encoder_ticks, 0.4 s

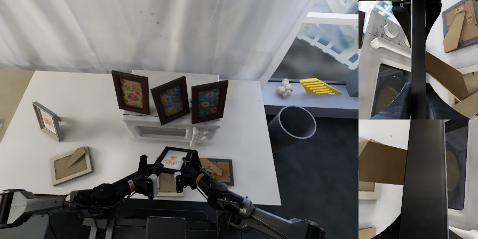R joints 64 60 -36 -41 32 -13, 187 -64 215, 60 46 -66, 71 7 70, 13. L joints -74 55 -34 55 30 -12, 144 35 249, 55 -66 -50, -71 -6 -70, 13. Camera 4 -38 992, 43 1 -90, 7 -100 2
2771,2727,1637,1584,2409,1903,13,1212,2678,1660,2674,2386,1915,13

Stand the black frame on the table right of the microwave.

2770,2730,1632,1587,2416,1901,0,1219,2676,1659,2661,2380,1931,52
